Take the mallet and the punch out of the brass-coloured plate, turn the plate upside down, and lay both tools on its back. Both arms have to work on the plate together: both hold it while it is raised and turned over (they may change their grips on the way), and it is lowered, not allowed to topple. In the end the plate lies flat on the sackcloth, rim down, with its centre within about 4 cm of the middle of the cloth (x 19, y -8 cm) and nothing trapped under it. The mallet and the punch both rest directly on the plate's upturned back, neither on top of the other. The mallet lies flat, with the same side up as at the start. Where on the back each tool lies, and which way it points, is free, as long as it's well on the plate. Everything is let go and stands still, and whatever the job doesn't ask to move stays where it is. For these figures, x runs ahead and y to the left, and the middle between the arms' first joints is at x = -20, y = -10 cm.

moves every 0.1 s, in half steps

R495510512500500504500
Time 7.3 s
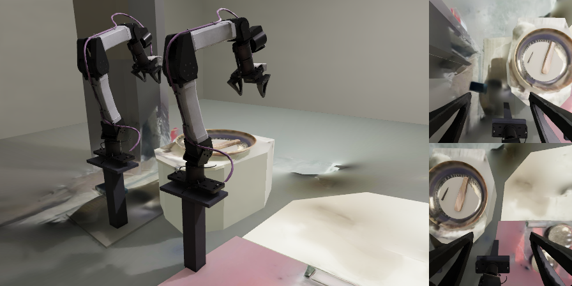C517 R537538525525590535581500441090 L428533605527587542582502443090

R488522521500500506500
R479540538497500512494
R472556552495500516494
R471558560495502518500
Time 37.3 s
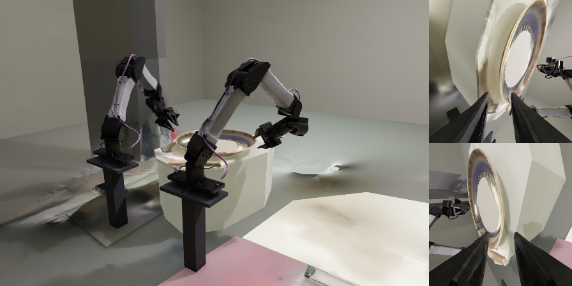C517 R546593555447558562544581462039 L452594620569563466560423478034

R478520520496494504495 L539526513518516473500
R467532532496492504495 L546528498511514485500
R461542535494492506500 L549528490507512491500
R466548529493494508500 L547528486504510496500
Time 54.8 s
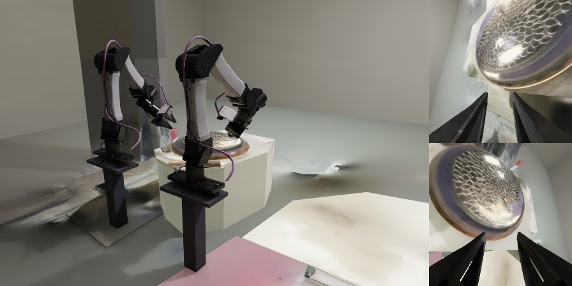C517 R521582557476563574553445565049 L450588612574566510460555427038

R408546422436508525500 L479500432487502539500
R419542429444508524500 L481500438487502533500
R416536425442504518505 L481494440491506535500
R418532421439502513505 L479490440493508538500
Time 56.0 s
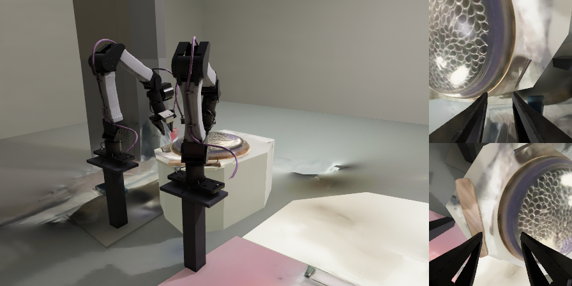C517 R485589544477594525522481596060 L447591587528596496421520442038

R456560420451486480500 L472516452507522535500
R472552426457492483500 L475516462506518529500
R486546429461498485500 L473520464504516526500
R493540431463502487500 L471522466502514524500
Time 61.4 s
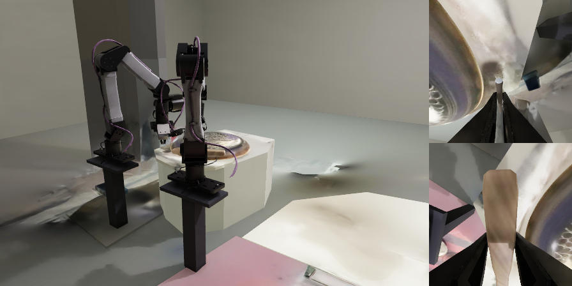C517 R481596532490599499516503599040 L442601580496599510405499470008

R510470499 L490462503498494500493
R508474499 L489464507500492498493
R506476500 L493462511500492498493
R506476502 L497460514502492496493
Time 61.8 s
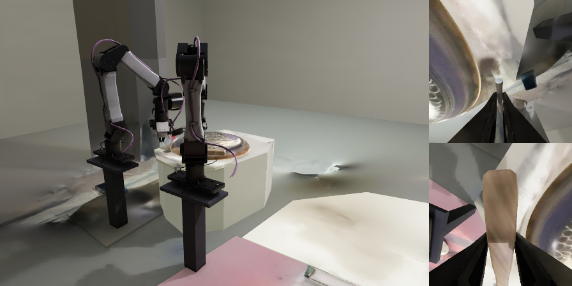C517 R481596531490599498516503599040 L440599580494599509405497468008

R506476502 L497460514502492496493
R506478502 L495462512502492496493
R504486500 L495466510502494496493
R502496498 L498470506502496496493
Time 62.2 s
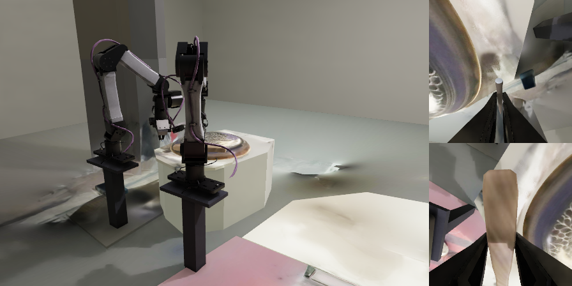C517 R482593532490599501518501598040 L440597581494599509406497466008

L500474504
L500474504
L502474506
L502474506
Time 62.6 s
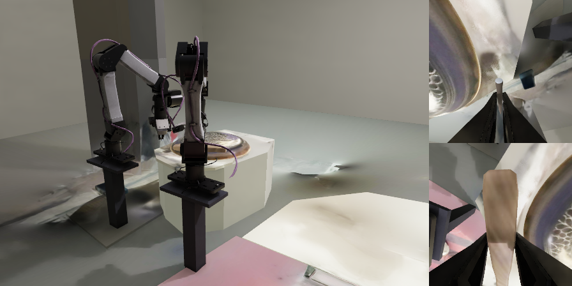C517 R482593532490599500518502598040 L440595581494599509406498465008

L502478506
L500488502
hold
hold
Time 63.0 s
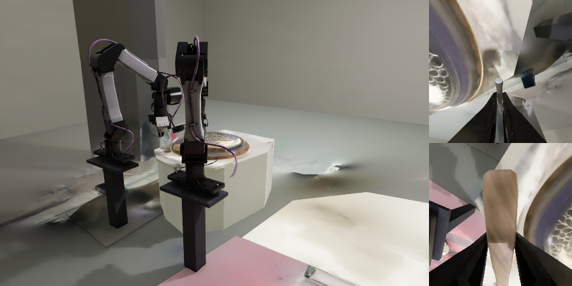C517 R482593532490599500517502598040 L440593582495599510406499465008

hold
hold
hold
R507502513500506500490
R516500523500512500490
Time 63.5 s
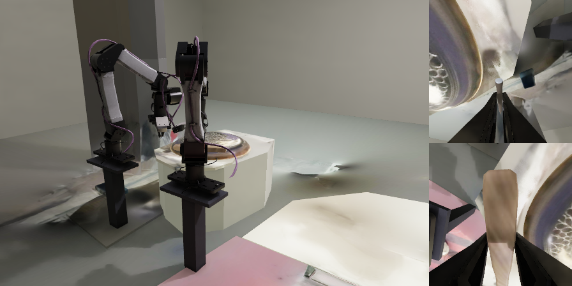C517 R483593532490599500518502598040 L439593582495599510406499465008

R526500550500518500490
R531500571500524500490
R530502573500524500490
R530504575502524500490
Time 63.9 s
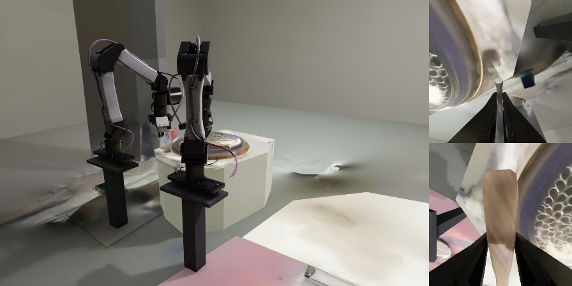C517 R488593543490599501528502596040 L439593582495599510406499465008

R530502575500524500490
R530502577500524500490
R526502582500520500490
R520504580498518500490
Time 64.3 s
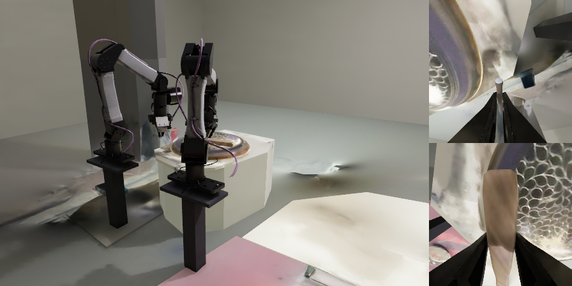C517 R493593557490599504537500593040 L439593582495599510406499465008

R516506579496518500490
R510506551494514500490
R504506548494512500490
R500506550492510499490
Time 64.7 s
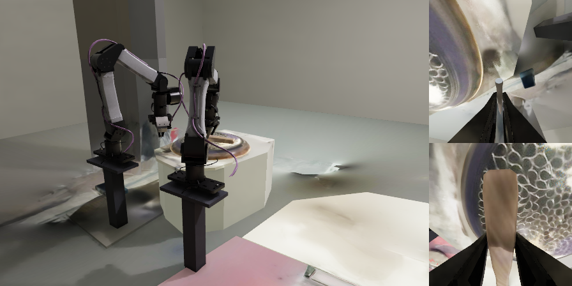C517 R494593569490599505542499591040 L440593582495599510406499465008

R498506570492510499490
R496508556494508500490
R494508552492508499490
R488508551490506499490
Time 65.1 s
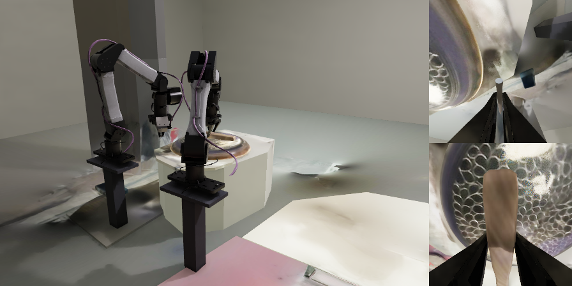C517 R496593581490599506546499589040 L440593582495599510406499465008

R484508569492506499490
R484510553492504499490
R482514547490506499490
R480516549488506499490
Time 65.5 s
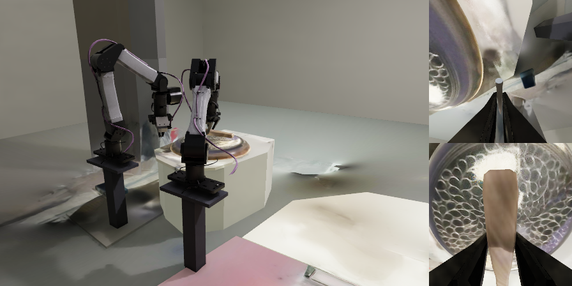C517 R495593592490599507547498588040 L440593582495599510406499465008

R480518553490506499490
R481530533490504499490
R484538503486504499490
R489538487486502499490
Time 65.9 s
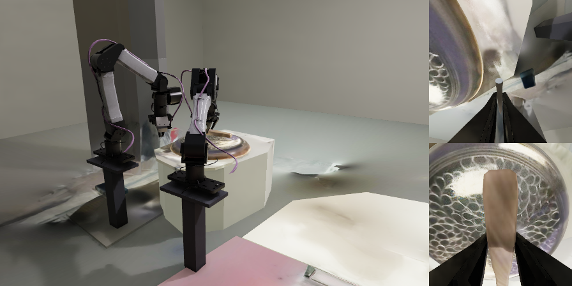C517 R494595602490599507548498588040 L440593582496599510406499465008

R491534489490502499490
R491526493494502500490
R491522493
R491522493494502500522
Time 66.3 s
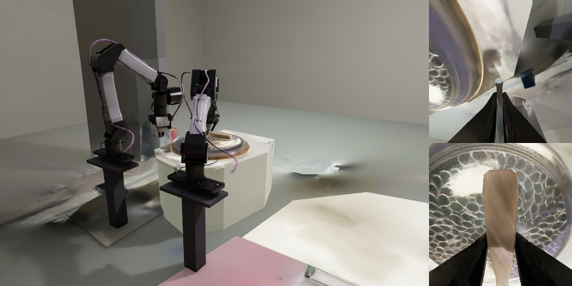C517 R494597601490599505549500587040 L440593582496599510406499465008

R491520493494502500522
R490520495496502498520
R491520493
R492520493
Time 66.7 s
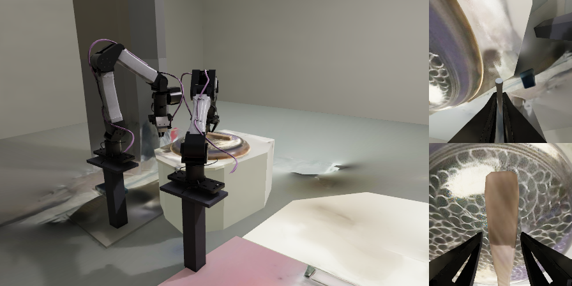C517 R493598601490599505549501587060 L440593582496599510406499465008

R494512496
R498492500
R500480502
R508452495
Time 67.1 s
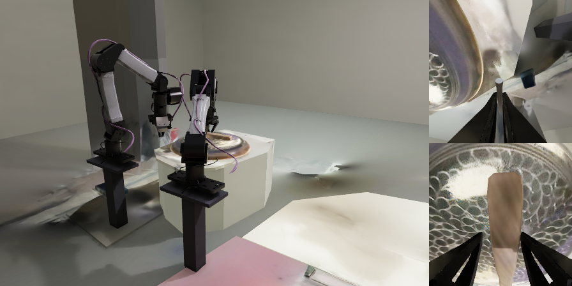C517 R492598601491599504550501587060 L440593582496599510406499465008

R515426489504502500500
R517426483
R533426466504508500500
R549410462514512499500
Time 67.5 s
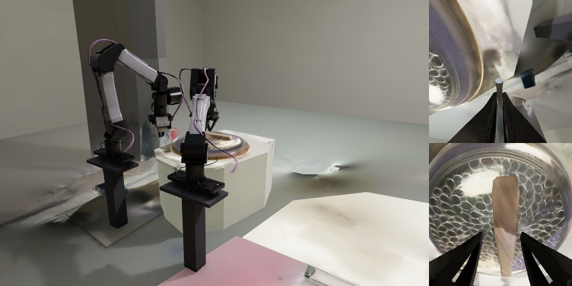C517 R493592598491600503550502586060 L440593582496599510406499465008

R566400455520516498500
R554414474522512498500
R553424484524512496500 L504500500
R554438480524512496500 L508500499
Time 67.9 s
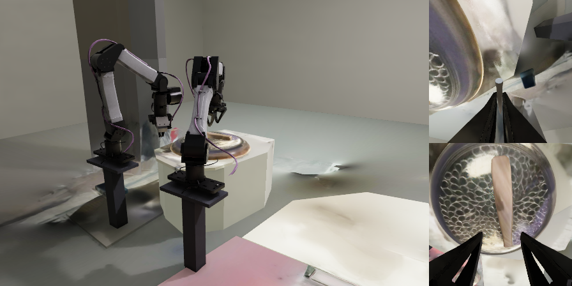C517 R501582593492599511556495583060 L440593582496599510406499465008

R563438465522516496500 L512500499498498500493
R556438476522514496500 L510502499
R560426481527514494500 L530502498498496502493
R558428479527514492500 L548502496498494502493
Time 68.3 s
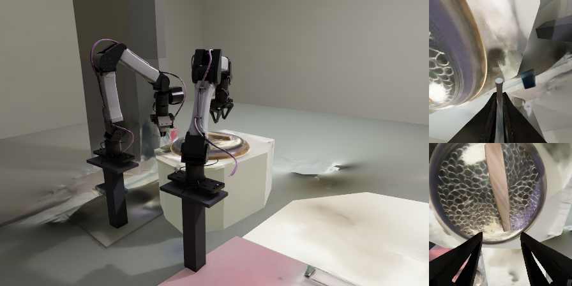C517 R509575587495598519563488577060 L443593583496599510407500463008

R563428467525516492500 L565502495500492502493
R554436474523514494500 L547502492500490502493
R558434475525514492500 L551502492500486502493
R559434471523516492500 L561502493498482502493
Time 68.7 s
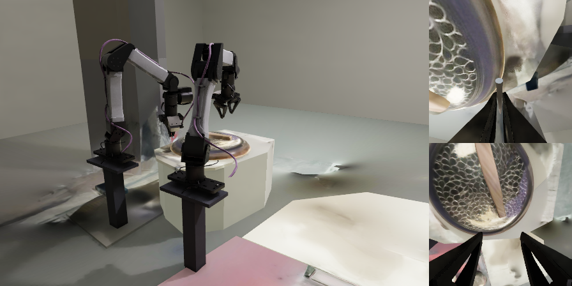C517 R517568581499596527568481571060 L453593583496599510409501459008

R565432463523518492500 L579502494498480502493
R554438472521514492500 L559504493498484504493
R546442478521512492500 L555504490498480504493
R540450479519510491500 L557504488498478506493
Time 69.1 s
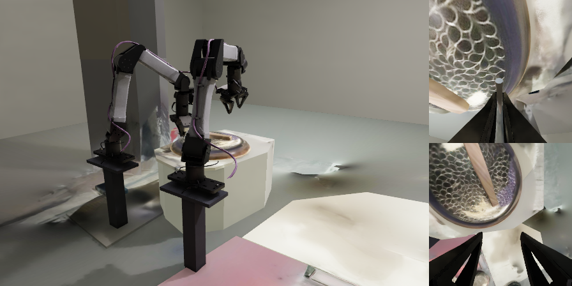C517 R525562577504594534573474563060 L466593584497599510412502452008

R542452477517512491500 L573504490498474506493
R538456481517510493500 L553506488498480506493
R527460488515506493500 L545510488498480506493
R517468493512504495500 L541516487497478508493
